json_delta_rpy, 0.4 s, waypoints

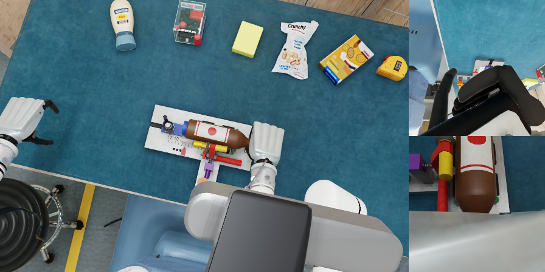R 404 -86 75, 6 51 -86, 100 -7 3, 25, tips -31 81 134, -35 120 133, -30 80 72, -46 83 67, -64 89 60. L 322 417 190, 6 -57 -82, 99 11 0, 69, tips 36 60 138, 39 143 136, 32 81 71, 49 85 65, 65 90 57. Camera 194 1 1125, 19 4 -98, 20 -98 0

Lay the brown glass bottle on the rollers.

{"right": {"position": {"x": -0.1, "y": 2.0, "z": 0.1}, "rotation": {"roll": -0.2, "pitch": 0.1, "yaw": 0.0}, "grip": 0.44, "thumb": {"thumb_x": -0.5, "thumb_y": -4.1, "thumb_z": 1.5}, "index": {"index_x": -0.5, "index_y": 5.3, "index_z": 1.7}}, "left": {"position": {"x": -0.3, "y": 0.0, "z": -0.2}, "rotation": {"roll": 0.0, "pitch": 0.1, "yaw": 0.3}, "grip": 0.79, "thumb": {"thumb_x": 0.0, "thumb_y": 1.4, "thumb_z": -0.2}, "index": {"index_x": 0.1, "index_y": -1.5, "index_z": 0.0}, "ring": {"ring_x": 0.0, "ring_y": 0.0, "ring_z": -0.1}}}
